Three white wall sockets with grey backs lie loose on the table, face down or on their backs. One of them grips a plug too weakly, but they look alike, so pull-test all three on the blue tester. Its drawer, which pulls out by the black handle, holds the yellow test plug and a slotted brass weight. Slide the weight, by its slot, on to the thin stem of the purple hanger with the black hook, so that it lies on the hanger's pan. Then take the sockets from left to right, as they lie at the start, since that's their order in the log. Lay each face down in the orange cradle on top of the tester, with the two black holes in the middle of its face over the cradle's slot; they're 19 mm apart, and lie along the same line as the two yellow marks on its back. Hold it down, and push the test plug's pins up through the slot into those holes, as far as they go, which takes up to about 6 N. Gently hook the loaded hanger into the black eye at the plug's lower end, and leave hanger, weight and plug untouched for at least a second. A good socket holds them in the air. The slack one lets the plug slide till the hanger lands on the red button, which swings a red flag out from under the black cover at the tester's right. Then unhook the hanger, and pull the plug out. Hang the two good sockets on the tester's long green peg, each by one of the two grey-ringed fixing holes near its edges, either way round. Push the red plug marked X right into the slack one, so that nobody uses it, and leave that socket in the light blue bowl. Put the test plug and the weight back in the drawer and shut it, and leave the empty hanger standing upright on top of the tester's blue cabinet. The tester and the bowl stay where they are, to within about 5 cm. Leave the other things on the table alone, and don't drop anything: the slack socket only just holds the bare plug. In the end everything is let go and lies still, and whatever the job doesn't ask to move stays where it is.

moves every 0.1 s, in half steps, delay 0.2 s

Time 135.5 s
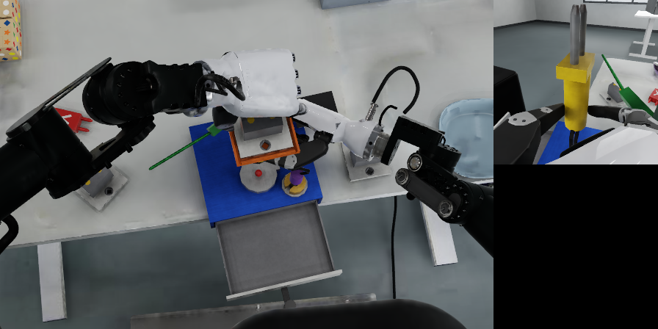C573 R504752330412514454453498588021e589710277 L504719330505598480597500522051e422668280

L500500500500500500489
L500500500500500500489
L498506498
L497512494
L497516494
L497516492
L497516492e500492500
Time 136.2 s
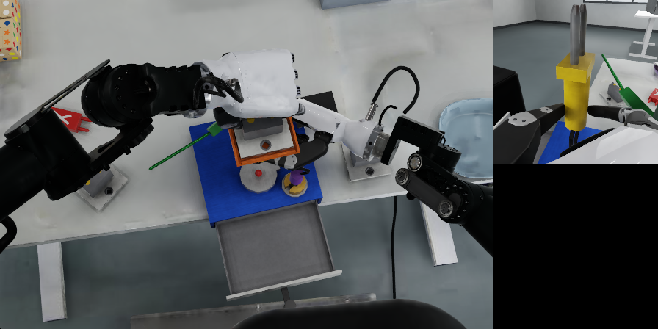C573 R504752330412514454453498588021e589710277 L504719330506598481597499522051e421668280

L497516494e500490500
L495516494
L495516494
L495516494
